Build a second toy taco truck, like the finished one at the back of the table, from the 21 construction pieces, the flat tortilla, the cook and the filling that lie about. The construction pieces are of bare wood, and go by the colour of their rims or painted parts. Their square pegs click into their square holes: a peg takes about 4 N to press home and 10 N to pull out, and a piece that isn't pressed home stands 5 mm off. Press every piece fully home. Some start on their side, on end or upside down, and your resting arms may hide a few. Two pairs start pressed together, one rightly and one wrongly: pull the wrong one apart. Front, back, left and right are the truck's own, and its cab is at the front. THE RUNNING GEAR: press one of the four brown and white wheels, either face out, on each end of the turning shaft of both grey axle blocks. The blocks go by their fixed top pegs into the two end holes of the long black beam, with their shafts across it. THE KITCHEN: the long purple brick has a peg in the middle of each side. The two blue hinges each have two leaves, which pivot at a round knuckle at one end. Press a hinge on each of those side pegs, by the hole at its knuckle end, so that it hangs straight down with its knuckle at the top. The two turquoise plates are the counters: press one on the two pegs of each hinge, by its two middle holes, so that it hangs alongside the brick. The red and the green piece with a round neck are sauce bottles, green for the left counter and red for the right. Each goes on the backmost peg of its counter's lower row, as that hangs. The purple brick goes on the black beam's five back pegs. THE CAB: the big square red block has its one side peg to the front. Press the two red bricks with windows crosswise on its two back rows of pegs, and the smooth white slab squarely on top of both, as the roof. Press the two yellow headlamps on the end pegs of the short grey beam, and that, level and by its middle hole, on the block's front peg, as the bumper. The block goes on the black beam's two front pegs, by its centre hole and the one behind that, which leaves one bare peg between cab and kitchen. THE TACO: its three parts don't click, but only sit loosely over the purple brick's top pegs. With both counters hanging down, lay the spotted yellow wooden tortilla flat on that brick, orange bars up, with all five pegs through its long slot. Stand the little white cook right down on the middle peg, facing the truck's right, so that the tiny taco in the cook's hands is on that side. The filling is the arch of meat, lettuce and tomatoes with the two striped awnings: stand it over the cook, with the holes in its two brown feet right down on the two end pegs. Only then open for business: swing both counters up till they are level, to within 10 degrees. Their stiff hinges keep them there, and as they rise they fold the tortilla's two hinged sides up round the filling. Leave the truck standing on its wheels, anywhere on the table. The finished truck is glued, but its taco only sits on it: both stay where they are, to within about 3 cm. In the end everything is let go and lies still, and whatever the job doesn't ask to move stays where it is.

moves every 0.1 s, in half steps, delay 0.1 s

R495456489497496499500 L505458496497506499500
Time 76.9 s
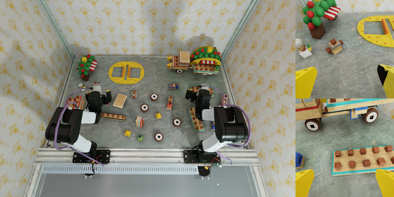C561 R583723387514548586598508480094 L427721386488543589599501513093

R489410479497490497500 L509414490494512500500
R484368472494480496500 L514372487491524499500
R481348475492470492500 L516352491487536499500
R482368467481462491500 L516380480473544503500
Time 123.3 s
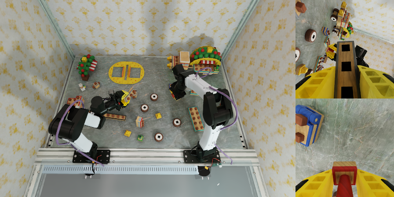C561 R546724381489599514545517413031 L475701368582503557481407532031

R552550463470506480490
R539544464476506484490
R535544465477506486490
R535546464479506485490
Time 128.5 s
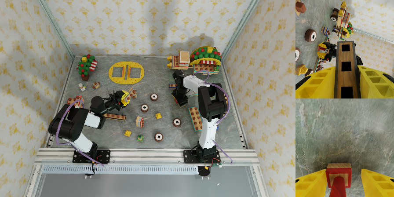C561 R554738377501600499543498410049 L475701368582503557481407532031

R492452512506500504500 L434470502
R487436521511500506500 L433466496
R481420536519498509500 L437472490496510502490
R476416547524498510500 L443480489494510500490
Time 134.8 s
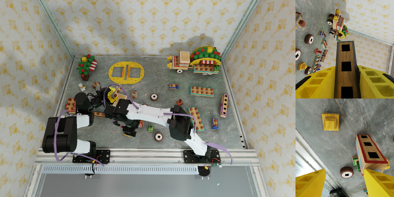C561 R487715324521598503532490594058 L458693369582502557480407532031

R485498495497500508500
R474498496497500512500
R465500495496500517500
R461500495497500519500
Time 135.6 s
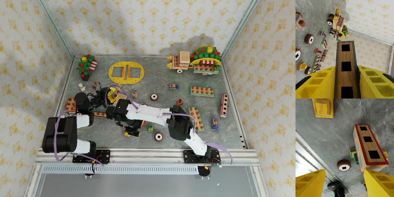C561 R491714324529596503531488594058 L458693369582502557480407531031

R437498505502500532500
R442496507503500527500
R454492504503500523500
R460488504503500518500
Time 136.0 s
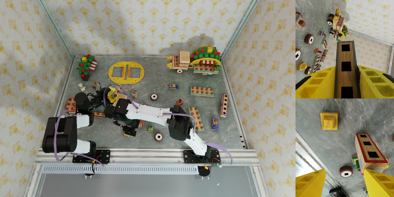C561 R486715324521598503532490594058 L458693369582502557480407531031

R463486505503500518500
R457480505506500519500
R457476507507500521500
R453466507508500523500
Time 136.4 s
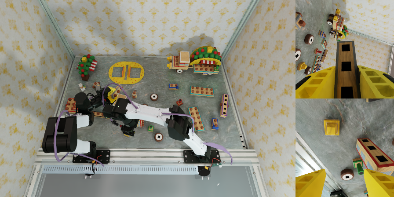C561 R483715325517598503533491594058 L458693369582502557480407531031

R451462508508500525500
R442458507509500527500
R440456508510500528500
R440456508510500528500
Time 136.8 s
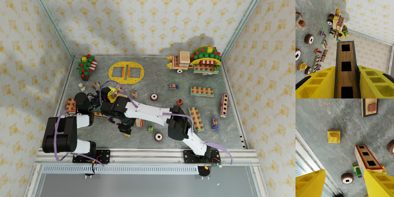C561 R478711326510599505533492594058 L458693369582502557480407531031

R444456506509502527500
R454464504508502523500
R465472500505500517500
R477480497504500514500
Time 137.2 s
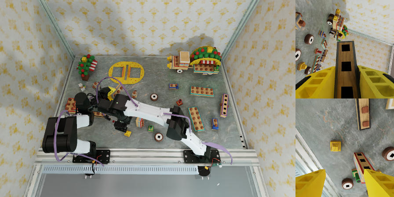C561 R473708328502600508534492594058 L458693369582502557480407532031

R479480496505500513500
R479480496505500511500
R479480496505500511500
R481480497505500511500
R486486497504500509500
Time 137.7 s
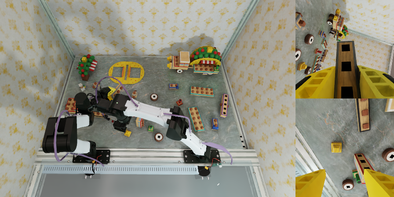C561 R471707328500600508535492594058 L458693369582502557480407532031

R491488499502500506500
R498490501
R500490500
R500490500
R500490500
R500490500
R500492500
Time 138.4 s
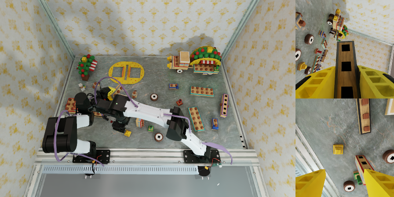C561 R470706327498600509535492593058 L458693369582502557480407532031

R500494500
R500494500
R502494499
R502494499
R500494500
R500494500
R500494500
R500494500
R500496500
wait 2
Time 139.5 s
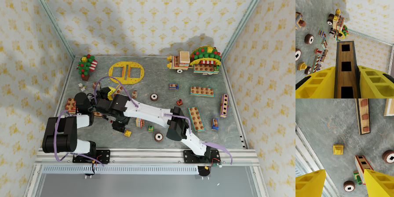C561 R470705327497600509535492593058 L458693369582502557480407532031

hold
R502504499
R502504499
R529504488499502498500
R556504474
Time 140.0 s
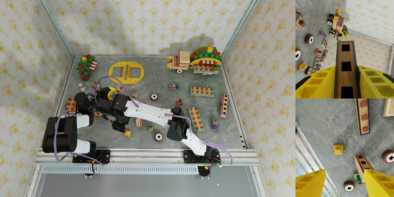C561 R470705327497600509535493593058 L458693369582502557480407532031

R575502466500504500500
R572494476500516504500
R569498488499528507500
R556508498497532503500
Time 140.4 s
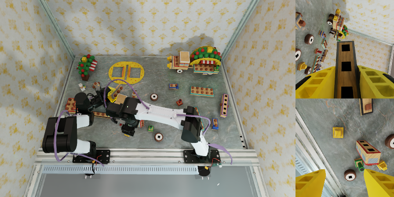C561 R483703322499600509537493592058 L458693369582502557480407532031

R562516504496536500500
R570518512496538500500
R576518516495538498500
R581514518496538500500
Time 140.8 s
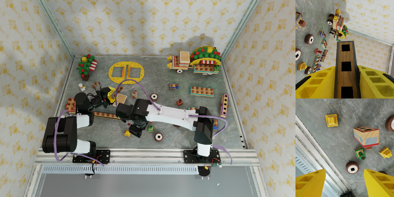C561 R494704321499600508550494586058 L458693369582502557480407532031

R581516518494538500500
R586522518493538499500
R586524522493538499500
R584526525493538499500
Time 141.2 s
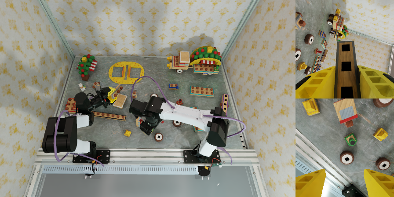C561 R508704323499600507565496576058 L458693369582502557480407532031

R583528526493536499500
R581530533492536497500
R579534538492536497500
R574536541492534497500
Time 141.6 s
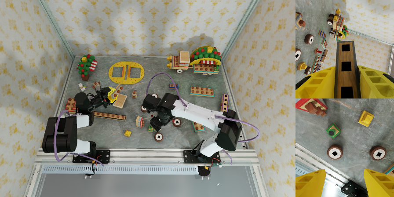C561 R521706328499600505578497562058 L458693369582502557480407532031

R560544549492534497500
R545548559493534499500
R530548557493530499500
R500556556490532498500
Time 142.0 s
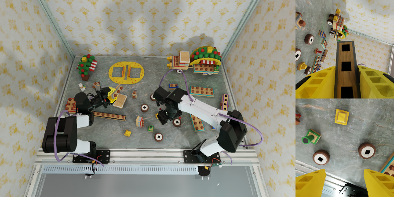C561 R531709336499600504589499546058 L458693369582502557480407532031

R475566554487536495500
R470558543488532497500
R470538541494524500500
R476522532496516502500
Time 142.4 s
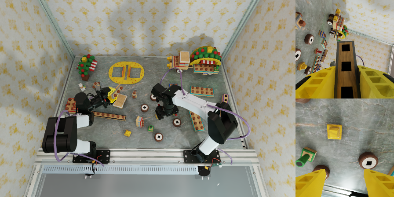C561 R528717343501600500594499534058 L458693369582502557480407532031

R476520530496512500500
R477526527495510498500
R478530525494508496500
R477530523494506496500
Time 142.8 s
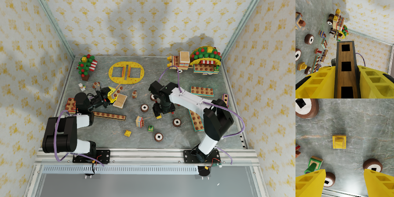C561 R524717347499600502596501530058 L458693369582502557480407532031

R475528524494506496500
R476528521494506496500
R483528516494504496500
R490532507493502494500
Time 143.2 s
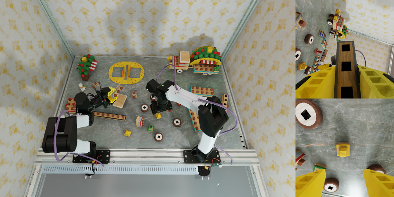C561 R520718351499600502596501527058 L458693369582502557480407532031

R496536502493502494500
R498536501493502494500
R498540501493502494500
R499546498493502494500
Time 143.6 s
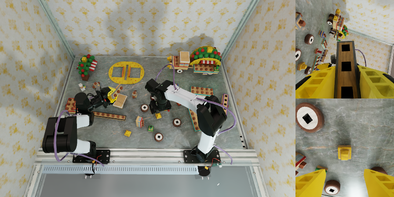C561 R519719352498600502596501527058 L458693369582502557480407532031

R503548497491502493500
R506546493491502493500
R509544490490502491500
R508542488490502491500
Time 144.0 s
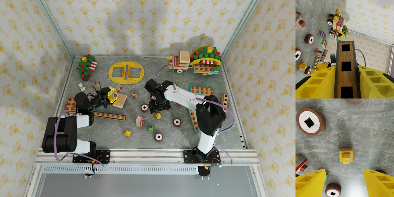C561 R518720353497600503596502527058 L458693369582502557480407532031

R508540488490502491500
R510538487490500491500
R510540487488500492500
R509534490490500491500
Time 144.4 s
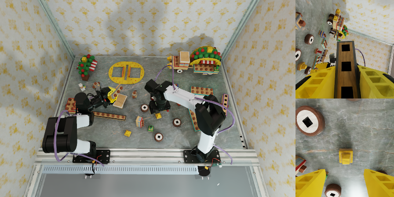C561 R519722353498600502596501527058 L458693369582502557480407532031

R506520493493500494500
R503506497
hold
hold
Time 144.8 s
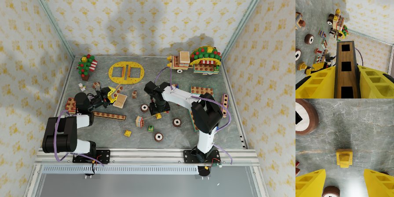C561 R519725352501600499596500527058 L458693369582502557480407532031

R501516497
R500532496
R498542496
R496536500
R493528505
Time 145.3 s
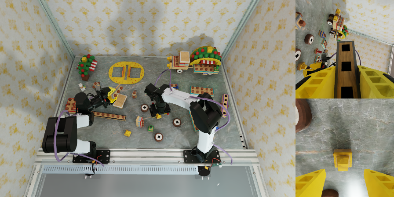C561 R520730350502600497596499527058 L458693369582502557480407532031

R492522506
R492522506
R493522505
R495520504
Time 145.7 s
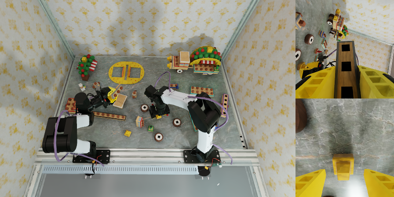C561 R520733350502600498596499527058 L458693369582502557480407532031

R495520504
R495520504
R496516502
R496510502
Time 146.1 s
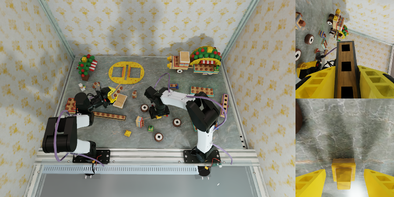C561 R520736351501600498596499527058 L458693369582502557480407532031

R496504502
R496502502
R496502502
hold
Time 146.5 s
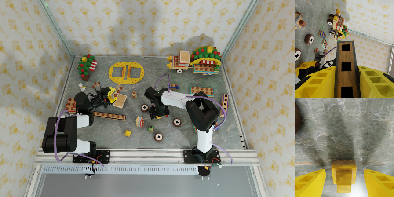C561 R520737351501600499596499527058 L458693369582502557480407532031

hold
R499502503500500500460
R499502503501500502460
R499500503501500502462
R499500503501500502471
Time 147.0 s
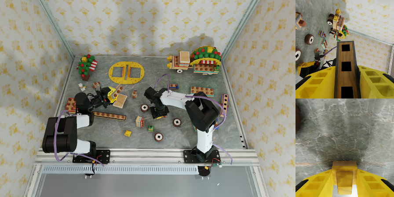C561 R520737351501600498596499527031 L458693369582502557480407532031

R500500500501500502471
R500500500500500500471
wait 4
R500484500
R500470500
R499454503
R499440503
R496436510510486504490
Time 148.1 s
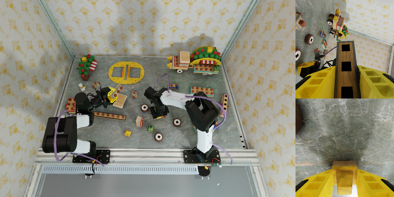C561 R519736351501600498596499527031 L458693369582502557480407532031

R492440517520474507490
R489440520527462508490
R486444523534456508490
R484448529540452507490
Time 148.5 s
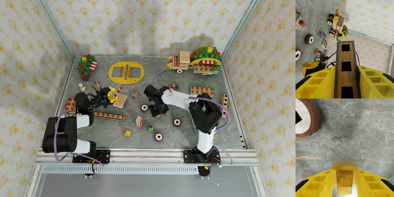C561 R517731352497600504593502536031 L458693369582502557480407532031

R482450534544452505490
R477444538546452507490
R473438540549452508490
R471432538551452507490
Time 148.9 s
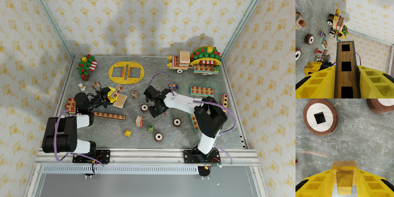C561 R515727353492598516583498555031 L458693369582502557480407532031

R470428537552454506490
R467424536553456508490
R468420533555456507490
R468414531555458507490
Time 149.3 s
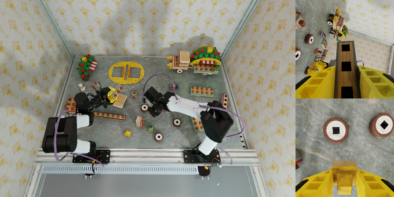C561 R511722355483594530569489571031 L458693369582502557480407532031

R466410527557460506490
R463404525560460507490
R465402519560462507490
R464396517561464507490
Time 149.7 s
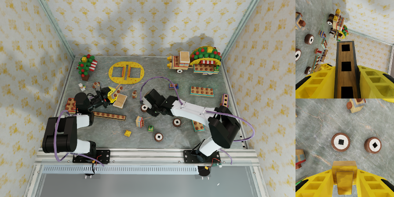C561 R507714355473586544553475581031 L458693369582502557480407532031

R462392514561468507490
R462388507564470508490
R463386500564472508490
R463386494565474509490
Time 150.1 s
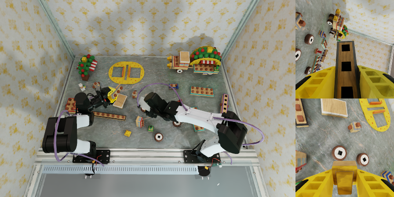C561 R502705353463575555537457582031 L458693369582502557480407532031

R461382490566476511490
R458390483566480513490 L512496482500512506490
R456394477568482512490 L525494461501526513490
R456408473569486514490 L536492446501536517490
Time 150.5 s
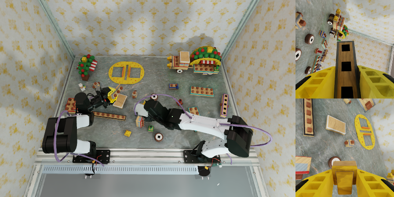C561 R496697347452560564524438575031 L458693369583503556482407532031

R459416474570490516490 L544492436500546520490
R469430478569494521490 L546498435498548520490
R476438484570496522490 L550504429496552521490
R490444498563502526490 L552508422494552522490
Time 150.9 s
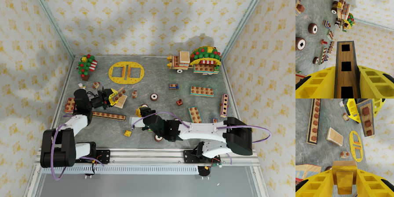C561 R490697339444542571513420558031 L463691362590510542496405531031

R497448508554504525490 L550506418493554520490
R502444514544506527490 L547504415493552518490
R503440512540506527490 L539502418492548517490
R502440510533506527490 L532502426492540512490
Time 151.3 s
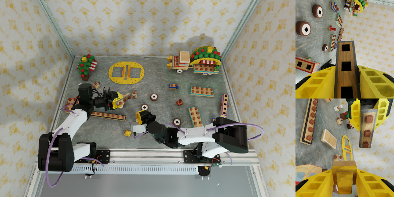C561 R490700338440526576512409541031 L469690354595521522514406530031

R495442515525506524490 L522504443490530507490
R490444522518506523490 L514506457489520500490
R487446525513506521490 L510502472490514498490
R490450522510506518490 L510494478494512496490
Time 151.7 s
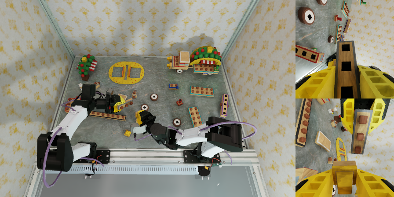C561 R489700338439517577515407533031 L471691348595527512522407530031

R489448524508506518490 L509492481496512495490
R486446528508506518490 L510490483496512495490
R480446530508506518490 L510490487496510495490
R478446531508504518490 L507490491496506495490
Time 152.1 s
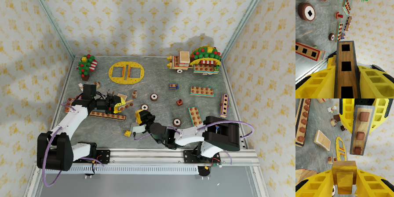C561 R489700340440517578515406532031 L472691347596527509523408530031

R482444525509504520490 L504494494
R486444519508502518490 L501496497
R487444516508502518490
R487444516508502518490
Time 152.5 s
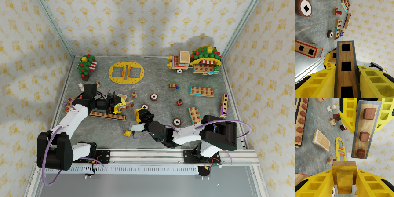C561 R488700341440517578515406532031 L473691346596525507522407531031

R489444515508504518490
R489444515508504518490
R492450512507504517490
R498468510505502511490
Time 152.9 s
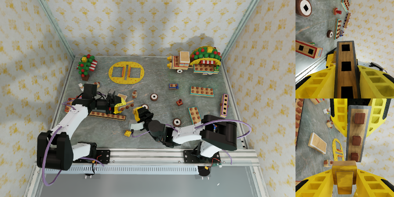C561 R486697342440513579519407530031 L473690346597525506522407531031

R502484504502502506490
R501492502
R500494500
R500496500
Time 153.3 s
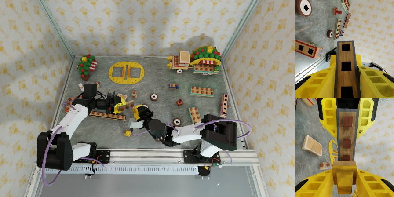C561 R486694343440510579523407529031 L473690346597525506522408531031

hold
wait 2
R502498499499500503490 L503502497
R502498499498500505490 L508504492501502497490
R501498497496500506490 L508504492
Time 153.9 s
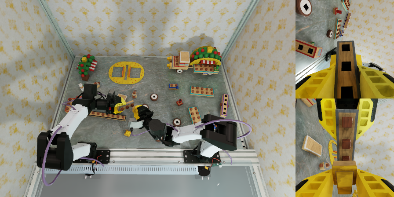C561 R486694343440510579523407529031 L473690346597525506522408532031

L506506493
L501508493
L499510492
L499510492
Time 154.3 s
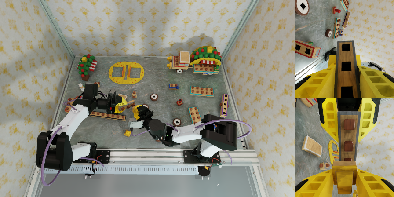C561 R486694343440510579523407529031 L474690346597525506522408532031

L499510492
L500508494
L499504498
hold
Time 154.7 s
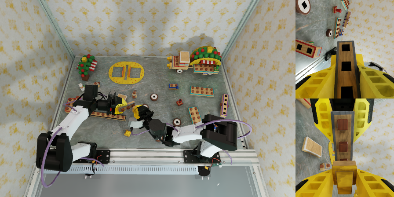C561 R486693343440509579525408530031 L474691345597524506521408532031

hold
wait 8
R501504502502500495490 L499498498
R501504502505500491490 L499496498500498500490
R500504500505500491490 L499496498
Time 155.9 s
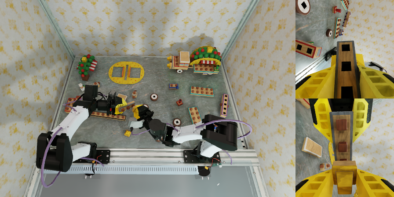C561 R486693343440509579526408530031 L474691345597524506521407531031

R500504500504500494490
R500504500502500495490
hold
hold
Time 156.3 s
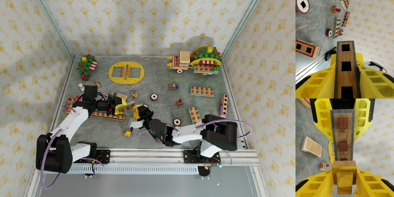C561 R486693343440509579525408529031 L474690344597524506521407531031

hold
hold
hold
R499502498
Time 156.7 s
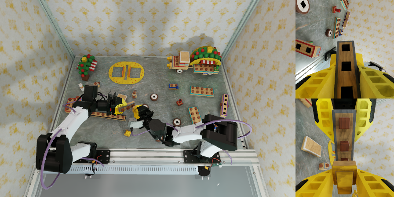C561 R486693343440509579524407529031 L474690344597524506521407531031

R498502494499498498490
R498504496
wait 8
L497500503
hold
hold
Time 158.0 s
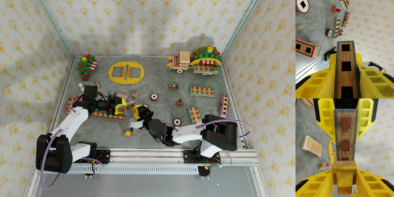C561 R486694343440510579523407529031 L474690344597524506521407531031

hold
hold
hold
hold
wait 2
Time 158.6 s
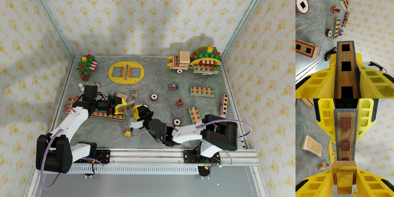C561 R486694343440510579523407529031 L474690344597524506521407530031

L502502499497498499490
L504504500
L504504500
L503504501
